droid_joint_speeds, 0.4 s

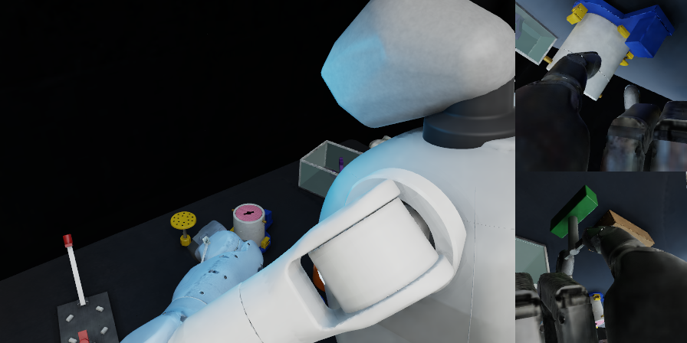R joints 75 -115 -7 115 -114 -1 26, 238 -414 133, -5 15 -99, -99 -11 4, 18, tips -51 -80 195, -48 -105 196, -27 -76 98, -7 -80 92, 11 -87 83. L joints 48 -46 15 102 -95 -18 -36, 453 51 73, 23 -60 -76, 93 36 0, 36, tips -50 74 198, -48 118 198, -22 76 100, -3 78 94, 16 85 83. Camera -194 547 797, 63 -56 -55, -66 -75 0

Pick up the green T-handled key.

[-0.14, 0.01, 0.09, 0.00, 0.06, -0.05, -0.02, 1.00, 0.000, 0.000, 0.000, 0.000, 0.000, 0.000, 0.000, 0.000, 0.000, 0.000, 0.000, 0.000, 0.000, 0.000, 0.000, 0.00, 0.00, 0.00, 0.00, 0.00, 0.00, 0.00, 0.61, 0.000, 0.000, 0.000, 0.000, 0.000, 0.000, 0.000, 0.000, 0.000, 0.000, 0.000, 0.000, 0.000, 0.000, 0.000]
